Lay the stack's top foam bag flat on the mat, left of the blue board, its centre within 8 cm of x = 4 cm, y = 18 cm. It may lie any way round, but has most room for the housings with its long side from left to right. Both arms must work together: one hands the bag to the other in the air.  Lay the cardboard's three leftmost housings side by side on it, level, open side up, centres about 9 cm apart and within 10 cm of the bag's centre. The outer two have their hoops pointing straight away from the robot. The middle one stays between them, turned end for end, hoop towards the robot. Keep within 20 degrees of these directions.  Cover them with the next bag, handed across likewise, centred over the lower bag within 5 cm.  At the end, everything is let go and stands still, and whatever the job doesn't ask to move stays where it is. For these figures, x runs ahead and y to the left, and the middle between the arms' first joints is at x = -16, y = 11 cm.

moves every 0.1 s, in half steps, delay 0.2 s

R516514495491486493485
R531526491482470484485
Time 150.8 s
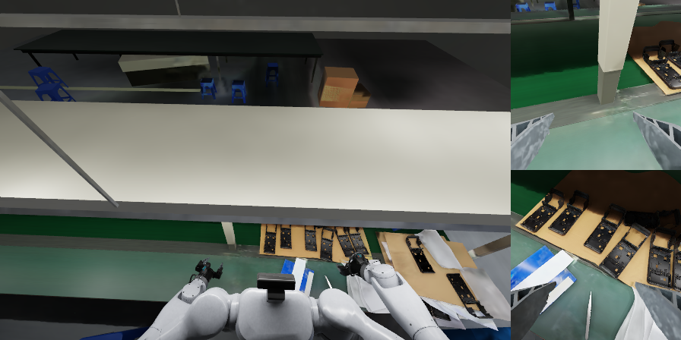C549 R614764324478583551592501538082e624670226 L445795332524558578596499472083e407703229

R555544487471452473492
R569556482465438465500
R575564481460432464500
R573566483458430464500
R580572493458428464500
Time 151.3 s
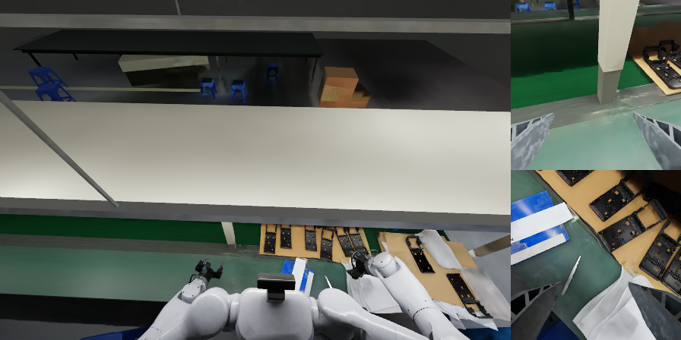C549 R629775319487597518565495576068e630674241 L445795332524558578596499472083e407703229

R584578500458430464500
R590586520463438467500
R592590538465442471500
R591590554472452477500
R584588564478462482500
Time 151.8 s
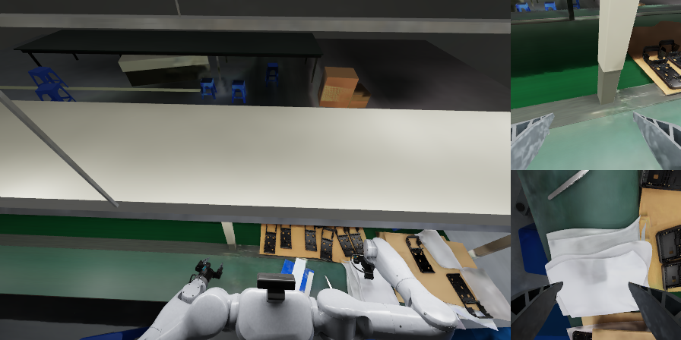C549 R656793320522596484511514598068e634690264 L445795332524558578596499472083e407703229

R576576561483470486500
R564568556485476487500
R544548542489482491500
R525534532493488495500
R512516517498494498500
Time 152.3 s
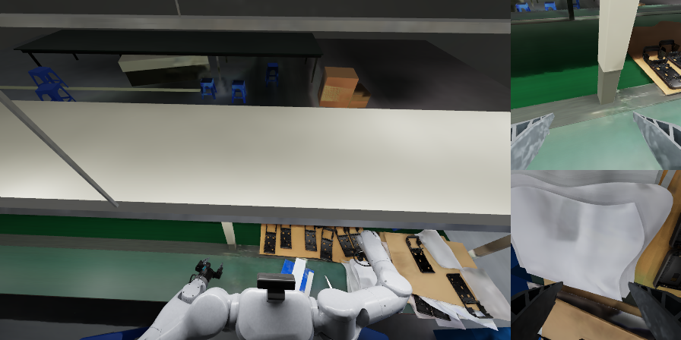C549 R675809331539589478489529595068e629710283 L445795332524558578596499472083e407703229

R501506508
hold
hold
hold
hold
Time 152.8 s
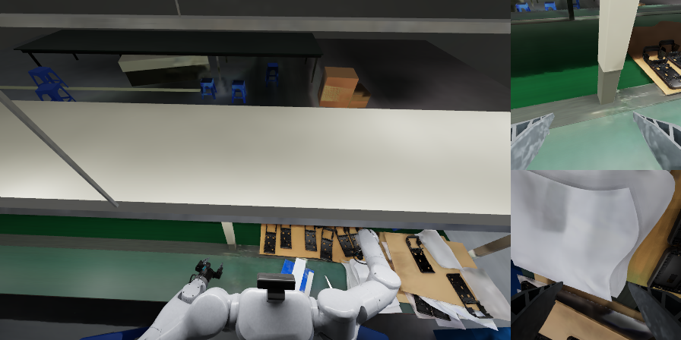C549 R677812334541588478485531594068e624715289 L445795332524558578596499472083e407703229

R500520502500498500500
R502538502500494500500
R500546498
R498546496
R498538498
R496532498
R496518478
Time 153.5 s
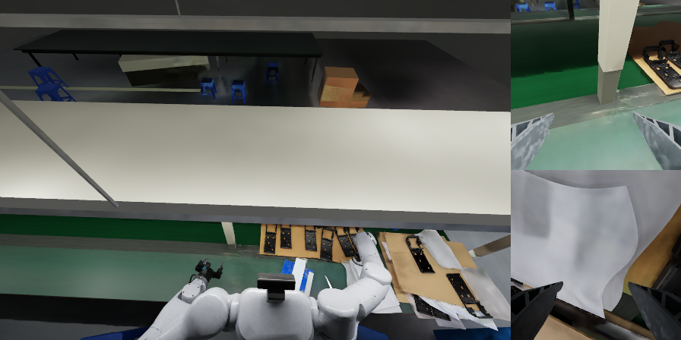C549 R678821335542588479483530594068e621719291 L445795332524558578596499472083e407703229

R496508456
R502500434
R505496423
R504498435
R506498451
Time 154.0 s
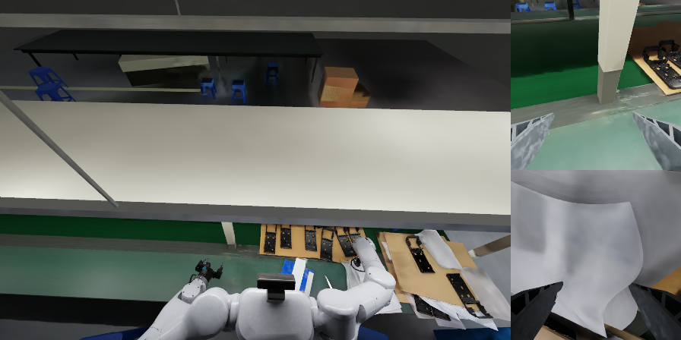C549 R676824325542589480483530594068e624717286 L445795332524558578596499472083e407703229

R502474476
R501448492
R491444467528514499500
R478454432554528499500
R481460381558534497500
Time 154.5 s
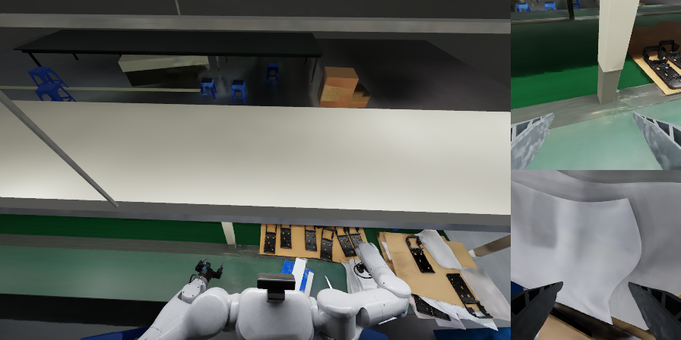C549 R673818321540591486486521597068e630706275 L445795332524558578596499472083e407703229

R481470377558534497500
R491482406532520497500
R488486415528518499500
R489488449528516499500
R483490421530520499500
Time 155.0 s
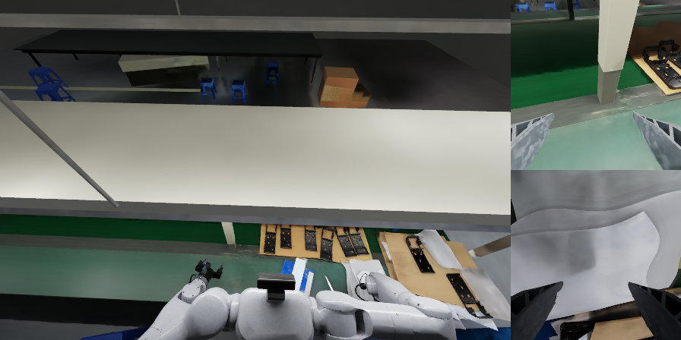C549 R668812302541589520511473596068e635684258 L445795332524558578596499472083e407703229

R489488449530516499500
R479494422532520501500
R487490447530518499500
R475496422532522501500
R483492451530516499500
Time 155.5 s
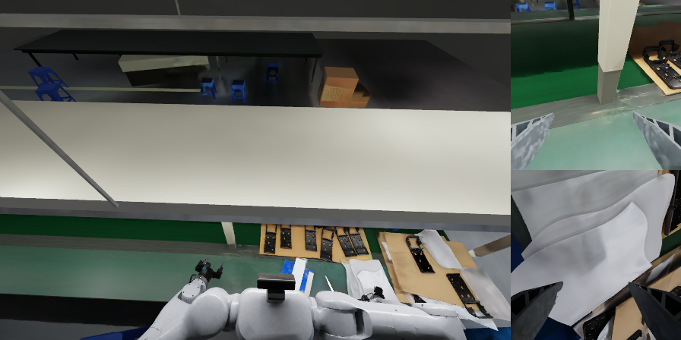C549 R664809286546581537525448582068e635680255 L445795332524558578596499472083e407703229

R471502424534520501500
R482498454530516499500
R470508420534522501500
R481530429547528492500
R478574414541530486500
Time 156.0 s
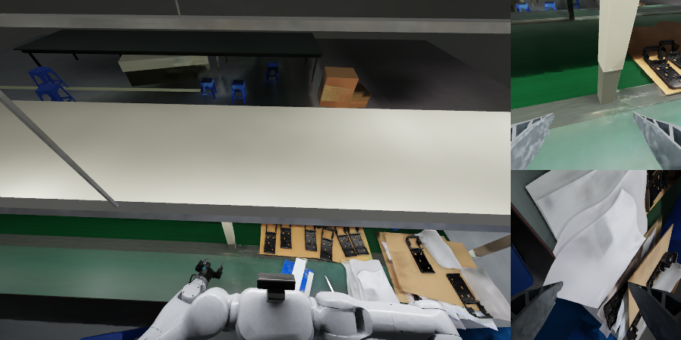C549 R661805275557562554536422551068e634693256 L445795332524558578596499472083e407703229

R475598452529522485500
R477604468517516486500
R493574471511514487500
R497552466505512489500
R495526484504506496500
